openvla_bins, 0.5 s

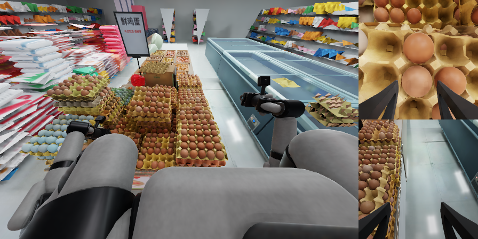R 381 -123 565, 7 -36 93, 100 7 -5, 60. L -473 107 662, 2 28 96, 100 3 -3, 46. Base. Camera 738, 1 -70 -72

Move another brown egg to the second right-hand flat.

128 128 128 128 128 128 169 128 130 131 128 128 128 127 128 128 128
